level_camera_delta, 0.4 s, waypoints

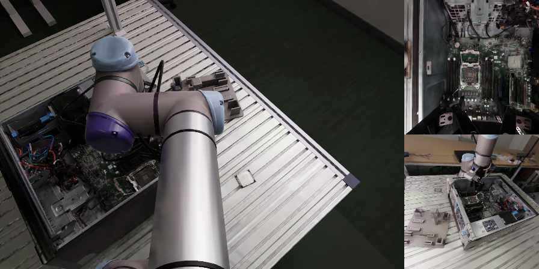R -151 659 356, 0 100 0, -62 0 79, 62. Camera 824, 1 87 49, 100 -1 0

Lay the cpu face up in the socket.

R695441499500500500501
